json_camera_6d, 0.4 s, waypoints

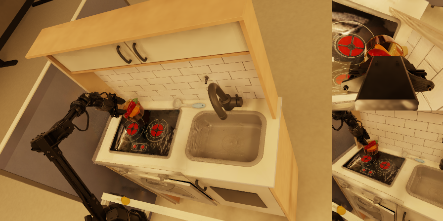R -168 -13 1020, 65 16 74, -19 -91 37, 33. Camera 813, -46 -50 -74
{"arm": {"position": [-0.168, -0.013, 1.020], "rotation": [-0.736, 0.381, 0.559, -0.194, -0.910, 0.366], "gripper": 0.033}}

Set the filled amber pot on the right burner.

{"arm": {"position": [-0.182, -0.010, 1.017], "rotation": [-0.605, -0.436, 0.666, 0.584, -0.812, -0.001], "gripper": 0.018}}
